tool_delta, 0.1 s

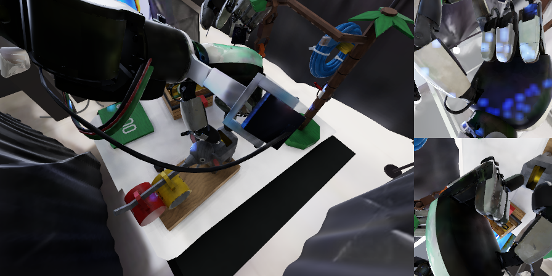R 31 275 185, 4 98 -21, -74 -11 -66, 19, tips 15 94 77, 16 49 80, 15 73 13, 34 72 4, 50 73 -9. L 17 191 380, -88 4 -47, 41 -46 -79, 46, tips 34 -111 69, 34 -38 72, 19 -73 9, 32 -72 -5, 47 -70 -19. Camera 402, 2 85 52, 100 -2 0

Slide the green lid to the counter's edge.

R500500497500500500507i500500500l500500500 L500500500500500500503t500500500i500500500
